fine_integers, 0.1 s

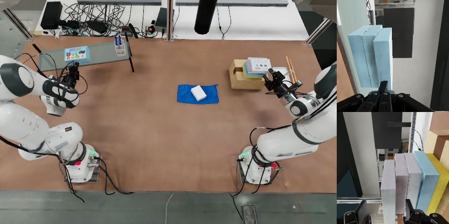R 481 -605 237, 90 44 0, 1 -1 -100, 68. L 525 586 229, 99 -13 0, 0 0 100, 0. Camera -204 25 1159, 40 -2 -91, 1 -100 2
48090,-60489,23736,-13916,8586,-8745,6771,52505,58561,22891,12704,11107,11096,48

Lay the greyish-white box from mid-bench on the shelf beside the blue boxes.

49248,-59888,23456,-14008,8644,-8655,6830,52698,58558,22786,12717,11111,11096,0
